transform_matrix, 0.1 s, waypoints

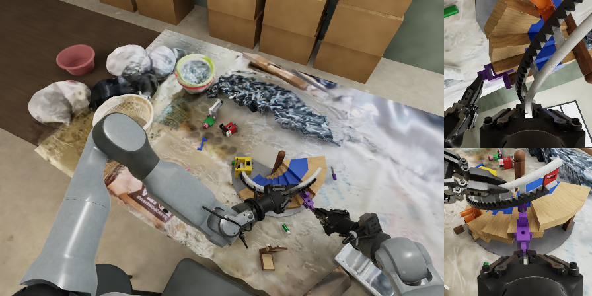R 526 -188 100, 40 58 -71, 82 -57 0, 8. L 543 -109 178, 81 -54 -24, 59 74 32, 12. Camera 135 -39 949, 47 23 -85, 44 -90 0
right matrix: 0.409 0.821 0.399 0.526 0.586 -0.571 0.575 -0.188 0.700 -0.002 -0.714 0.100; gripper: 0.008
left matrix: -0.004 0.590 0.808 0.543 0.405 0.739 -0.538 -0.109 -0.914 0.325 -0.242 0.178; gripper: 0.012

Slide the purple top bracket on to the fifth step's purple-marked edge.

right matrix: 0.409 0.821 0.399 0.527 0.584 -0.572 0.576 -0.185 0.701 -0.003 -0.714 0.100; gripper: 0.000
left matrix: -0.007 0.586 0.811 0.542 0.408 0.742 -0.533 -0.109 -0.913 0.327 -0.244 0.179; gripper: 0.000
